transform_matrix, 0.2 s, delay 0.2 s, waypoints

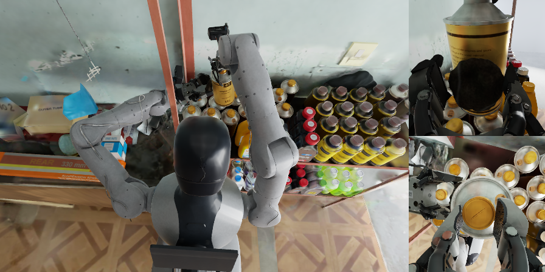R 456 -66 693, 54 14 -83, 25 -97 0, 39. L 451 -20 601, 17 -93 33, -98 -18 1, 68. Camera -182 -29 1331, 47 2 -88, 5 -100 1
right matrix: 0.804 0.254 0.537 0.456 0.214 -0.967 0.137 -0.066 0.554 0.004 -0.832 0.693; gripper: 0.039
left matrix: -0.052 -0.984 0.168 0.451 0.329 -0.175 -0.928 -0.020 0.943 0.007 0.333 0.601; gripper: 0.068

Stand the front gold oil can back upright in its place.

right matrix: 0.804 0.253 0.539 0.456 0.212 -0.967 0.138 -0.066 0.556 0.003 -0.831 0.693; gripper: 0.000
left matrix: -0.062 -0.985 0.161 0.446 0.335 -0.173 -0.926 -0.004 0.940 -0.003 0.340 0.640; gripper: 0.027
